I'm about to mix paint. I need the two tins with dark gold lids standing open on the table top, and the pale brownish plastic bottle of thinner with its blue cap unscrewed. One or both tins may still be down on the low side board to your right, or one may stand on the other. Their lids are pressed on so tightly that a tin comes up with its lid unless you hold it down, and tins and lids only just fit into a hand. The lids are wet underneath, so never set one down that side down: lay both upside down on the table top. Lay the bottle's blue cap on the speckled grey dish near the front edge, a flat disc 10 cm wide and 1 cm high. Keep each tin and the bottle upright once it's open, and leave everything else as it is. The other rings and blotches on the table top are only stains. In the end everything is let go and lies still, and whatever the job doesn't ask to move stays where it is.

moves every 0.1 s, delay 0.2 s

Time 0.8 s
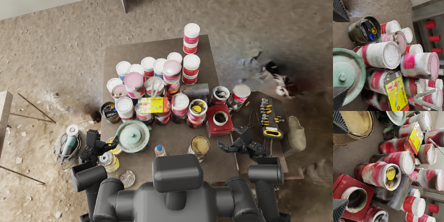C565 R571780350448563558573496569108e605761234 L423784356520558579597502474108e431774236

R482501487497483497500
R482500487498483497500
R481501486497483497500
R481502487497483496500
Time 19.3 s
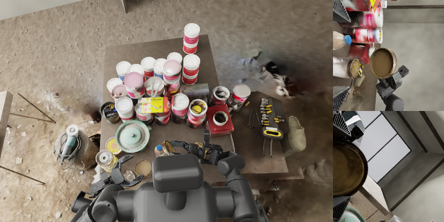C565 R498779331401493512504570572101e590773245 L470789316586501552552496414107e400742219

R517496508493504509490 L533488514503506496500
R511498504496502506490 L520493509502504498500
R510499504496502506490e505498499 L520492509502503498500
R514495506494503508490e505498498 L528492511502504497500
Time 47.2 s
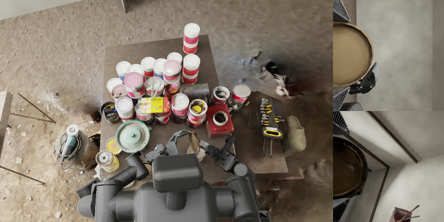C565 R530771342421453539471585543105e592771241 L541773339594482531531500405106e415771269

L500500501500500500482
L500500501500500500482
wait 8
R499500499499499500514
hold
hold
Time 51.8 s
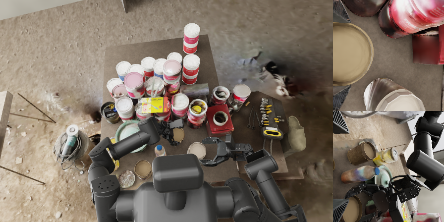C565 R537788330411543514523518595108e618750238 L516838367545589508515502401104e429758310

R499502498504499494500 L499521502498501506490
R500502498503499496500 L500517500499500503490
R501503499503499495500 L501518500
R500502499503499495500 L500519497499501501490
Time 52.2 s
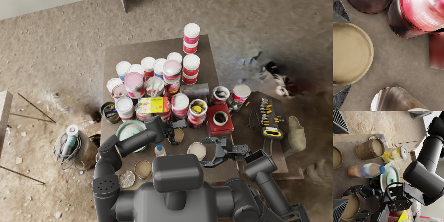C565 R536789329415550515523509597108e620748237 L516848370538592507515501401104e437758312

R500502499503500496500 L500516496
R500502500502500497500 L502512496
R500501500502500497500 L501511496
R500501500 L501509496499501501490
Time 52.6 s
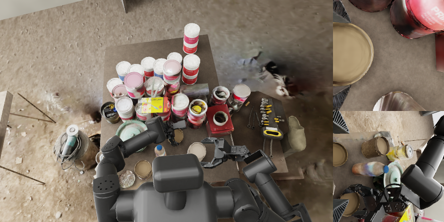C565 R536790329418554517522504597108e621747237 L516854370537593506514501401104e440759312

R500501499501499498500 L501509497
R501502500 L502507497
R501502500501500498500 L501507497
L501507497
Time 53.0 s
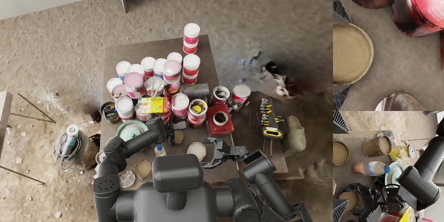C565 R536790329419556517521501598108e621746237 L516857370537593506514500401104e442760312

L502506496
L502503496
L501503496
L501503496
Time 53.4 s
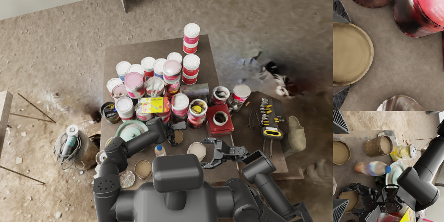C565 R536790329420557517521501598108e622746237 L516858371537593506514501401104e442760312

L501503495
L501502495
L501502496
L500502496
L500502497
L500502497
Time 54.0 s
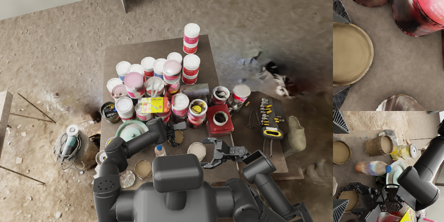C565 R536790329420557518522500598108e622746237 L516858370537593506514501401104e443760312

R495504501501500499487 L500502497500500501514
R491508502501500499487 L500502497500500501505
R486511502500499501489 L500501497
R484514503499499501495
R483515503 L500484502
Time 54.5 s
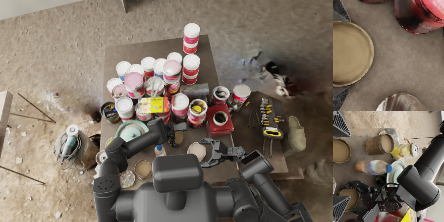C565 R534793329420558518522499598098e622747239 L516859369536593505514500401107e442760312

R482514504 L499470502
R485512503 L499461504501501499500
R487510503 L499460504501501498500
R488510503 L498461504501501498500
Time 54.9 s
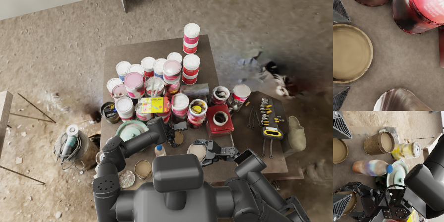C565 R528799331420558517521500598095e620750243 L516852368536593505513500401107e439759313

R492506502 L499474503
R492506501 L498473503500502498500
R490508503 L497467500499502497500
R488509502 L496460504501502497500
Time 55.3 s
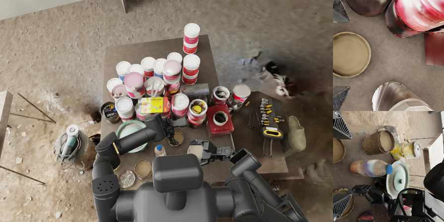C565 R524802332420557517521500598095e619754246 L515839367538592502510498401107e433755315

R492506502 L498474503501502498500
R492506502 L497474503501502498500
R490508503 L496467499500503497500
R488509502 L495460502501503496500
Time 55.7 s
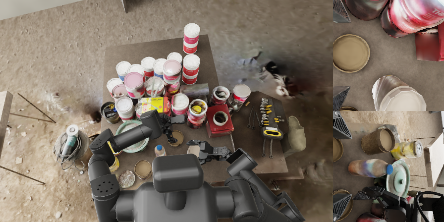C565 R520806333420557517521500598095e617756248 L514827367541591501507498400107e427751316

R492506501 L497474503501502497500
R492506502 L494475500501503497500
R490508503 L491468495500504495500
R487509502 L489462498501505494500
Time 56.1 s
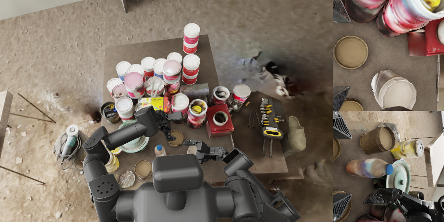C565 R517808333420557517521500598095e615759250 L512816366545589499503497400107e422747316

R491505501 L493475500501503497500
R491505502 L489479495501504496500
R490508503 L483476487499507493500e473496484
R488509502 L477474488500507492500e469495479
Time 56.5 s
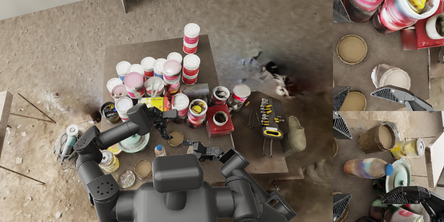C565 R513811334420557517521500598095e612762251 L509804363551586495495497400107e413743314

R492505502 L487485493500504495500
R491505502 L484490489500505494500
R488508503 L478490482499508491500
R486509502 L470491482499508492500
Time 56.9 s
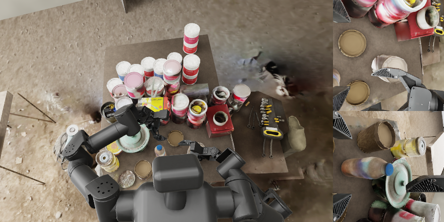C565 R510814335420557517521500598095e610764253 L502797359558581490487497401107e405741308

R487509503 L471493481499508492500
R487509503 L471496481499508492500
R488507502 L473498483499507493500
R491504501 L482499490499504495500
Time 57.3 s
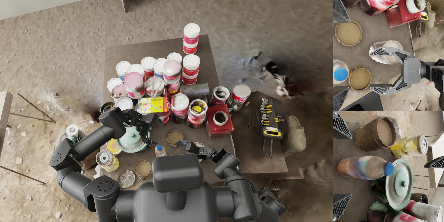C565 R505818336420558517521500598095e606766255 L492794350566573480473498404107e395739299

R493503502 L487506495499502497500
R493504502 L490510495500502497500
R493504501 L490512496500502498500
R494503501 L491511496499502499500e501507494
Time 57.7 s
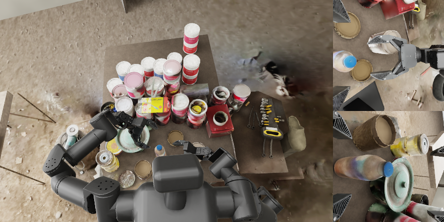C565 R502820337420557517521500598095e604768256 L485795346569568475466500406107e391738293

R495502501 L493509497499501499500e501507495
R495501501 L497506499
R496501500 L497505499500501499500
R497501500 L497504500
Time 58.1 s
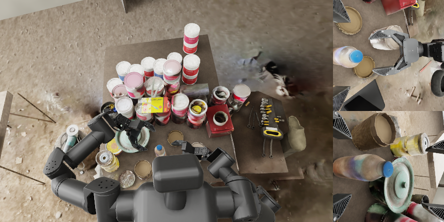C565 R500822337420557517521500598095e602769257 L482799344570566472464499407107e391740291

R497502501 L497504499500501499500
R496501501 L497504498
R497501501 L497504499500500499500
R498500500 L498503500
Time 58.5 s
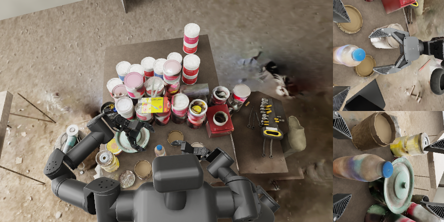C565 R499822337420557517521500598095e602770257 L481800343571565471463500407107e391740290

L499501500
hold
hold
hold
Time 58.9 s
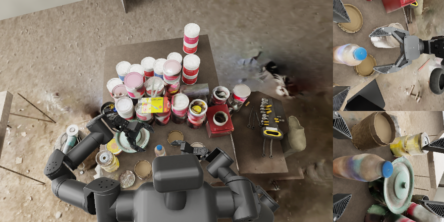C565 R499822337420557517521500598095e601770257 L480801343571564471463500407107e391741290

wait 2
R491507500 L509506498500500500460
R482515501 L519513496500500500460
R486511499 L516510494500501499460
R488509501 L510506495500501500476
R488510504 L507506497500501500491
